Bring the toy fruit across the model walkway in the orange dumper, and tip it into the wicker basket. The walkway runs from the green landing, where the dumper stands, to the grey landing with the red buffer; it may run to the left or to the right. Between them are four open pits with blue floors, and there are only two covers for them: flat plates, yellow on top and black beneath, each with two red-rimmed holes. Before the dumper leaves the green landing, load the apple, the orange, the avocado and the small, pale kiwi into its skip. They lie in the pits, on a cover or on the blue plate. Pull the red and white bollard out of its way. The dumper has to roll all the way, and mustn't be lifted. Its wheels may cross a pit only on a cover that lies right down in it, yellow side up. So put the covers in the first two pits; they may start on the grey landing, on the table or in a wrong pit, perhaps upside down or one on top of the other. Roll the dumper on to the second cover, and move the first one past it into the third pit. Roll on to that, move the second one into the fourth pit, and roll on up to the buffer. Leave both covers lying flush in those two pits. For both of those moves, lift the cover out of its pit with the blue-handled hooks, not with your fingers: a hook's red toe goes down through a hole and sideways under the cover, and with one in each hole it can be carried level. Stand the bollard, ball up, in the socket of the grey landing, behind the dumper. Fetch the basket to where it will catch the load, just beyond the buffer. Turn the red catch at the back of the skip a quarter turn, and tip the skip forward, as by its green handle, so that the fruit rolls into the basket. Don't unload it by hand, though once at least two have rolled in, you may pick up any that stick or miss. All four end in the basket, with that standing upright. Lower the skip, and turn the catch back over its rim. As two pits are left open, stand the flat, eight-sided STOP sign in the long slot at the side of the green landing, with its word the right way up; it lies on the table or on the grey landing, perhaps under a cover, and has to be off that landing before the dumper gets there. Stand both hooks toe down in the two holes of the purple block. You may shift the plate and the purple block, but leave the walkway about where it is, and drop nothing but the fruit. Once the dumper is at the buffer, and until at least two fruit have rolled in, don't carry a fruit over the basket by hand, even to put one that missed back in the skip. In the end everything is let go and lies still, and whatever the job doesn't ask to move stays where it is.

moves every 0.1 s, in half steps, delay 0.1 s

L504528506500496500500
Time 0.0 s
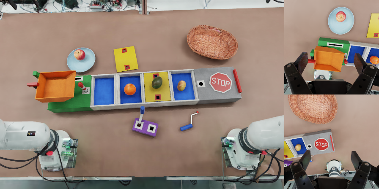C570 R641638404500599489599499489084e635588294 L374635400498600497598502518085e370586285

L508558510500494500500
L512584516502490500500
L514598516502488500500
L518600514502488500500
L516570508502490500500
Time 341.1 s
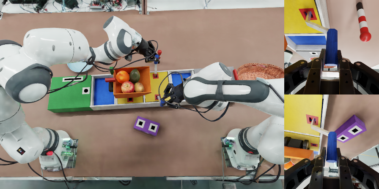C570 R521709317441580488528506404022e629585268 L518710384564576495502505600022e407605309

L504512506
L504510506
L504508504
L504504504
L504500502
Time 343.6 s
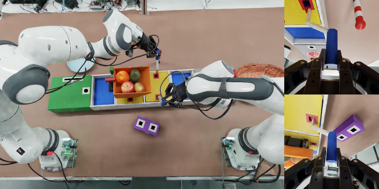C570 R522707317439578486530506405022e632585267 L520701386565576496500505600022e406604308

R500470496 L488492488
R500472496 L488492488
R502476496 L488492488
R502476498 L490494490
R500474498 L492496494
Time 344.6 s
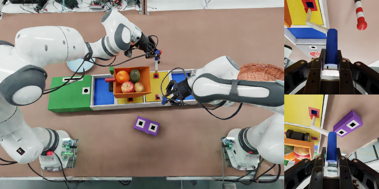C570 R522700317439578486530506405022e637586262 L519701385565576496500505600022e405602306

R498494498
R498494498
R498494498
R498494498
R498494498
R498494498
R498494498
R498496498
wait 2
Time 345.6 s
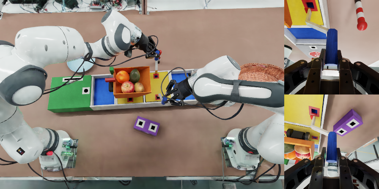C570 R522699317438578486529506405022e638586261 L518701385565576496500505600022e404602306

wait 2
R498476508 L498472500
R496448518 L494444500500500498490
R487414548 L484402498
R476384573 L474370493498500496490
R468366589 L466352489
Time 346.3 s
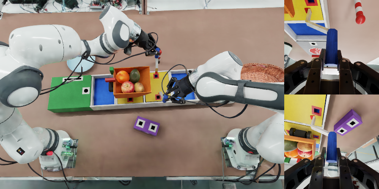C570 R523691320440579487530506405022e640587259 L518690385566575497500505600022e401599303

R464362597 L462346487498500496490
R460356571 L454352483500500496490
R459352545 L448358483500500496490
R458356495 L424378478500500496490
R461358455 L403394474498498496490
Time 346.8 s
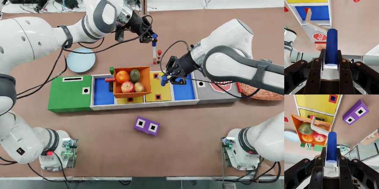C570 R518665331440579487529506404022e641587255 L511660383570572497500504600022e391591293

R467380435 L391432472
R470400429 L389462469498498498490
R472416431 L395484468
R475440451 L425496474
R459450457 L427500474502504496490
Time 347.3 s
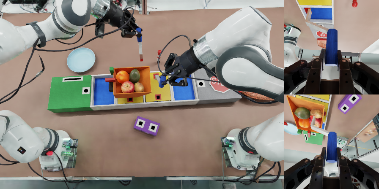C570 R515647318440579488528507404022e645590248 L492650378571571498497507600022e379586281

R441456459 L425500476504504494490
R423456452 L415500476504504494490
R431462462 L430496480504504494490
R417476470 L429492476504504492490
R402492478 L427488474504504492490
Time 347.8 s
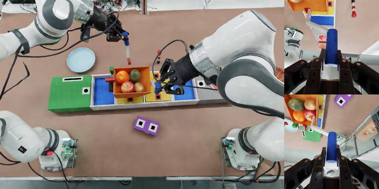C570 R509641308440579488528507404022e645591245 L478651375571571498496506600022e371585273

R386502479 L417490472504504490490
R394506490e435476561 L432490478504504492490
R400528494496496502490 L430488478504504492490
R410548502494498504490 L429488476504504492490
R412564504494498504490 L419490476504504492490
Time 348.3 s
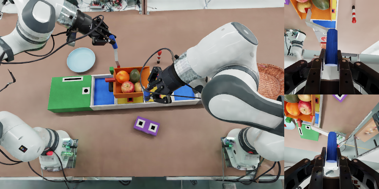C570 R498645303441580489528508404022e640589248 L464652370572569498496507600022e364585265

R426552506494498504490 L432490482506504492490
R436562507494498506490 L430498480506504492490
R444572507494500506490 L428506480506504492490
R450586505494500506490 L420514478506504494490
R454572501494498508490 L434510485506502494490e491508458
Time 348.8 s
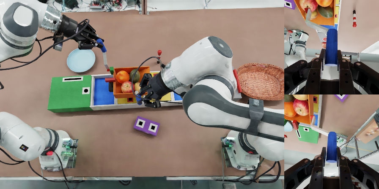C570 R492657303442581490528508404022e634587254 L450654366575567497497508600022e358586258

R454576497494496508490 L440524485506502494490e495508464
R452578497494496510490 L446538487508502494490
R452590495496496510490 L448552489508502494490
R454576495496494508490 L460540493506502494490
R454582493494494508490 L468546499508502492490
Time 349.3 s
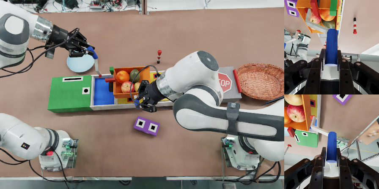C570 R489672302442581490527508404022e629587259 L438663362575566496497509600022e356588253

R452584493494496508490 L476552503508500492490
R452594493494496508490 L476566505508500492490
R456582493496496508490 L482554510508498494490
R458578493496496506490 L484562516508498494490
R460574495496496506490 L486570520508498494490
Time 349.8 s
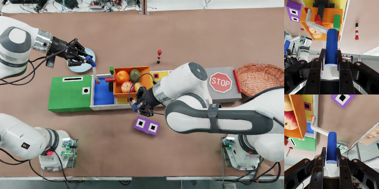C570 R486685301441580489528507404022e622586266 L434675359577563496498509600022e355588254

R460574495496498506490 L485584524508498496490
R464558495496498506490 L489568526508500498490
R468544497496498506490 L499566530506500500490
R472528497498498506490 L507560532506500498490
R472516497498498506490 L511558532508500498490
